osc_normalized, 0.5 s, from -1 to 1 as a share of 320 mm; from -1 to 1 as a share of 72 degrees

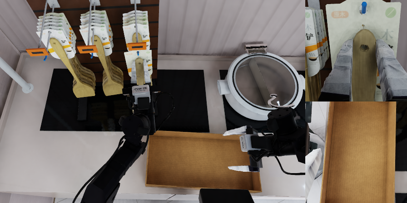R 241 -73 328, 4 74 -67, 100 1 7, 100. L 441 212 489, 91 12 39, 13 -99 0, 25. Camera 72 161 1042, 42 2 -91, 3 -100 0

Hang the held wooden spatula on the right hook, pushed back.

[0.000, 0.000, 0.000, 0.000, 0.000, 0.000, -0.99, 0.148, 0.024, 0.000, 0.004, -0.048, 0.002, 0.17]
